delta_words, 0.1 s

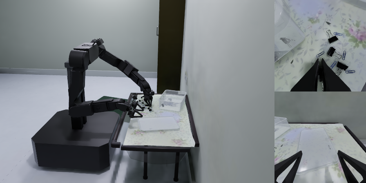R 31 723 1545, 92 37 -10, -10 -1 -99, 99. L 109 813 1883, 26 86 -45, -87 0 -50, 9. Camera 828, 0 34 94, 100 0 0

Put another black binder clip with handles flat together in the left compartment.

R left 1 down 3 L right 1 up 25 tipnear 1 close 5
